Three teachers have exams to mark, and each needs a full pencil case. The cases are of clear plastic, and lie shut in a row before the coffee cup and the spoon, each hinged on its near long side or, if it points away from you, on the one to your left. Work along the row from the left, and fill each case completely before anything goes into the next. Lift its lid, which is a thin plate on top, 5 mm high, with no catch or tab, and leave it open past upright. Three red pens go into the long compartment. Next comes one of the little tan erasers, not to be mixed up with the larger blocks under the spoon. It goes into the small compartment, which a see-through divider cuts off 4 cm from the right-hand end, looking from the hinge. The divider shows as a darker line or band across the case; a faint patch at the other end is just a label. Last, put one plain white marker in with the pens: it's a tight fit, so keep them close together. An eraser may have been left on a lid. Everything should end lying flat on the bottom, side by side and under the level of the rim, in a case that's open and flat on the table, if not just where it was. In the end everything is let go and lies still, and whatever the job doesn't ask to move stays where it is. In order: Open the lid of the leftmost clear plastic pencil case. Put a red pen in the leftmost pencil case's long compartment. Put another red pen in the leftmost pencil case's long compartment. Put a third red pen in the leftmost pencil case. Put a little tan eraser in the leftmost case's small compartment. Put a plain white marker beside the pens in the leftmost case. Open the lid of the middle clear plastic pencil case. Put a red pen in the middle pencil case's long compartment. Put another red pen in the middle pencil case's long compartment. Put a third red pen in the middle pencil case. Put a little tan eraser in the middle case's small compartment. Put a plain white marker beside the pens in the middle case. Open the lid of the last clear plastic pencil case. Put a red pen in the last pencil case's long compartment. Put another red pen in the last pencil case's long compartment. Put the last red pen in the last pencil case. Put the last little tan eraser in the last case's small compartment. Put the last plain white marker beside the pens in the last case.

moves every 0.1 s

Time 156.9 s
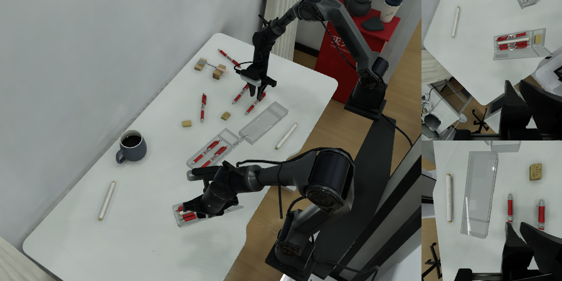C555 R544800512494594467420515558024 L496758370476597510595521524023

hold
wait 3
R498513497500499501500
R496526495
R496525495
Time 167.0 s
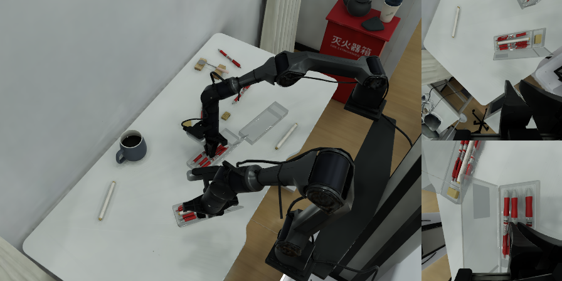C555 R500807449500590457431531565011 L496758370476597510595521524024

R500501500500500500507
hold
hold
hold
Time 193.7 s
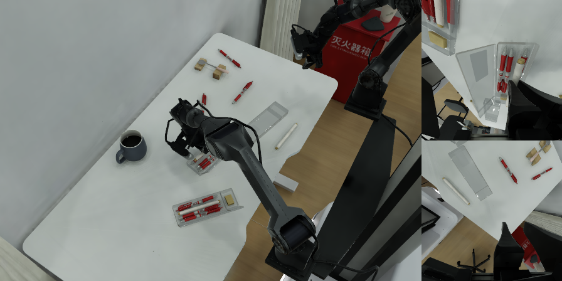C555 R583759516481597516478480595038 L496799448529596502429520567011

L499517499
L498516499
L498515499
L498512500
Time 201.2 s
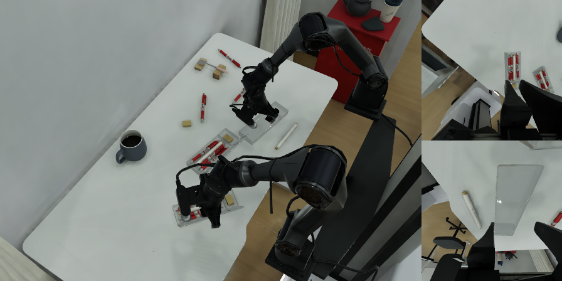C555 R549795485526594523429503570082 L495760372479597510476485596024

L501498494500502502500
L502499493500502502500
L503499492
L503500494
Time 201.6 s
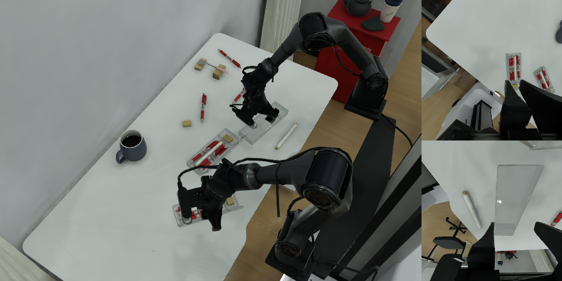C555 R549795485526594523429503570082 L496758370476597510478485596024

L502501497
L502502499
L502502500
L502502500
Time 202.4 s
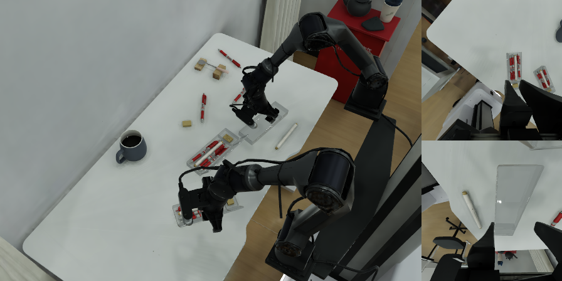C555 R549795485526594523429503570082 L496758369477597510478485596024

hold
R503507502501500501500
R505513504
R506516504501501502500
R507516506
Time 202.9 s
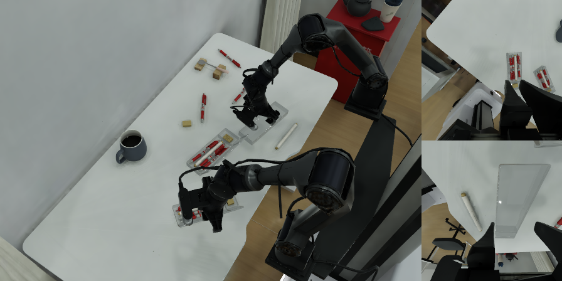C555 R550797485526594523429503570082 L496758369477597510479484596024

R506513506502500502500
R505511506
R504510506
R505510506
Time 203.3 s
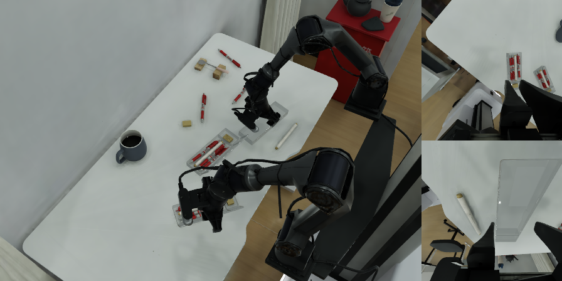C555 R551801486524594524429501570082 L496758369477597510479484596024

R505510506
R505508505
R504506504
R504504504
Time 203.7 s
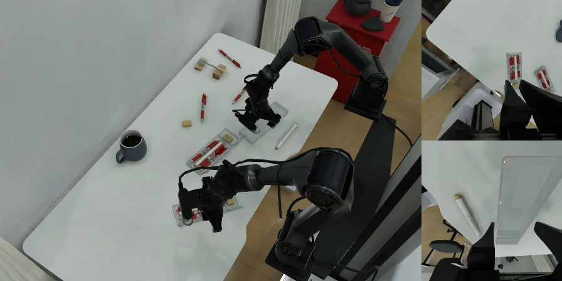C555 R551803486524594524428501570082 L496758369477597510479484596024

R503503504
R503502504
R503502504
R503502504
R503502504
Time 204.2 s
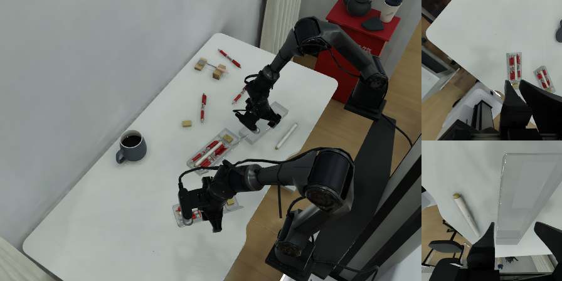C555 R552803486524594524428500570082 L496758369477597510479484596024

R502501503
hold
hold
R500500500500500500485
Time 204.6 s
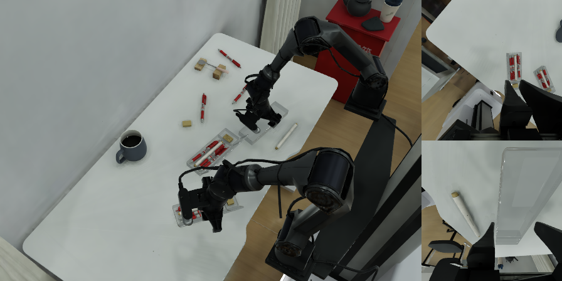C555 R552803487524594524428500570079 L496758369477597510479484596024

R500500500500500500485
R500500500500500500492
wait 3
R500501500499500498500
R500502500497500497500
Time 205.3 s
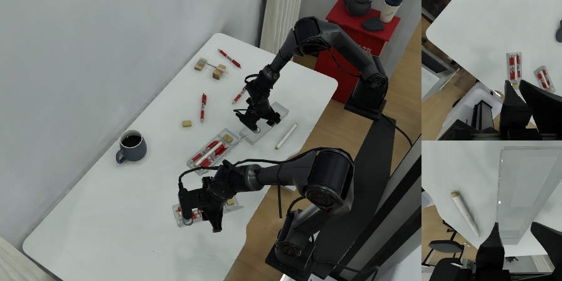C555 R552804487524594524428501570068 L496758369477597510479484596024

R499502500498500497500
R499502499
R500502499499501499493
R500502499499501499493
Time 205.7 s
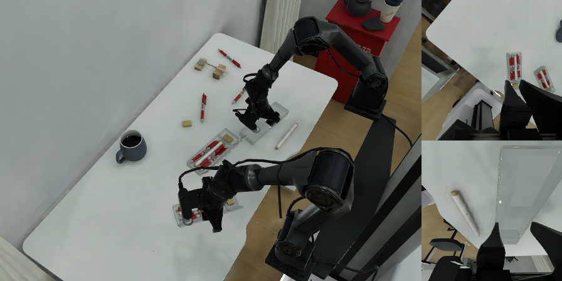C555 R552803487526594524428502570067 L496758369477597510479484596024

R500502498499501499494
R500502498499501500495
R499502499499501500495
R499502499499500500505
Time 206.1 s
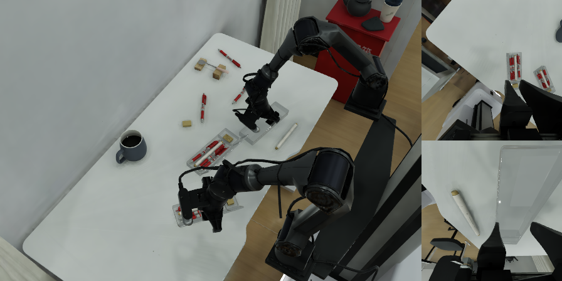C555 R552803487527594523428503570066 L496758369477597510479484596024

R500502499
R500502499
R500502499
hold
R499497501506500506500
R497493504512500512500
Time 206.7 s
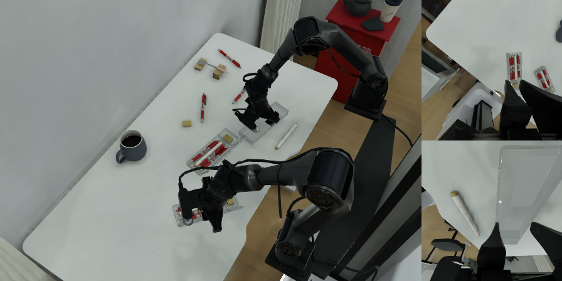C555 R552803488525594525429500571066 L496758369477597510479484596024

R496490506516500518500
R495487509518499520500
R494487511518498520500
R494486512519498519500
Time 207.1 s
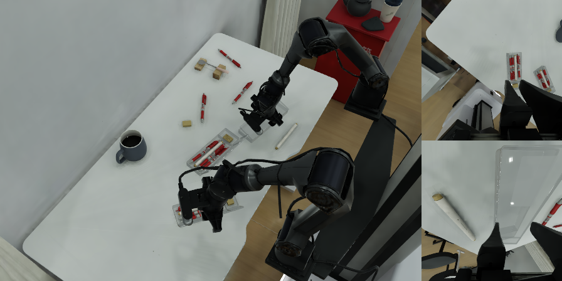C555 R552801490507590543432473568066 L496758369477597510479484596024

R495487510519498519500
R495488509519499519500
R495488509519499520500
R494488510519498520500
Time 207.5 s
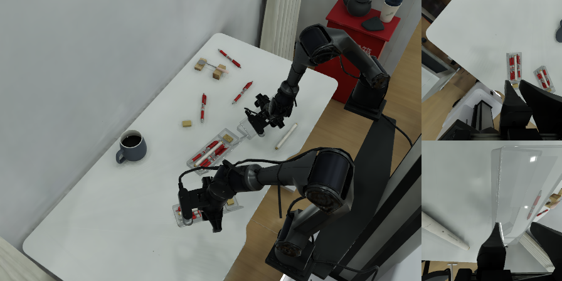C555 R551799493490579560440447560066 L496758369477597510479484596024

R494488509519498520500
R494488508519498520500
R495489507519498520500
R495489506519498520500
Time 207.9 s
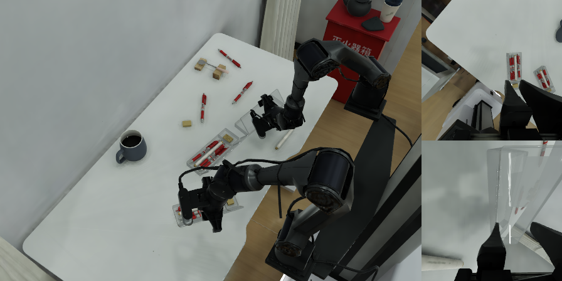C555 R551797495476561575453425546066 L496758369477597510479484596024

R495491503513497514500
R495492501507497508500
R494494499502497504500
R494494499501497503500
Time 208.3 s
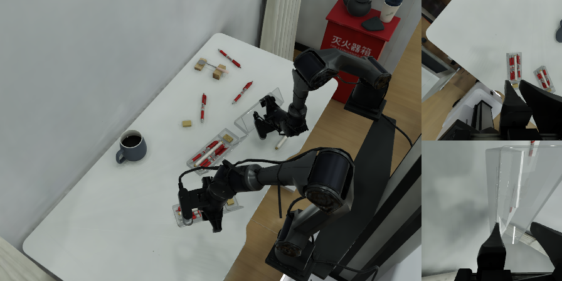C555 R551797496472553580459418540066 L496758369477597510479484596024

R495494499501497503500
R495494498501497502500
R495494499
R496495499
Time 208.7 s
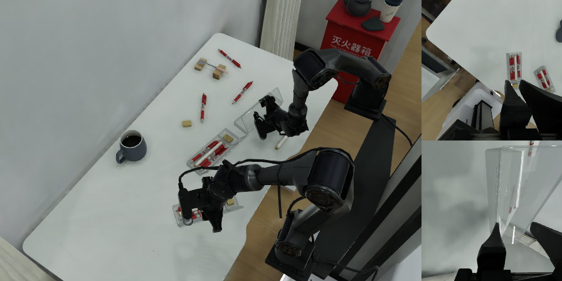C555 R551797496470553579458418539066 L496758369477597510479484596024

R497495499
R497495500
R498496500
R498496500
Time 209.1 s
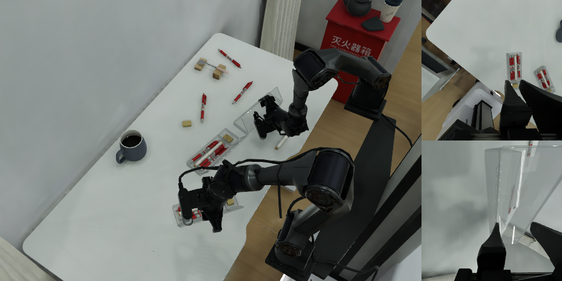C555 R550796496469553579459418539066 L496758369477597510479484596024

R499497499
R499498499
hold
hold
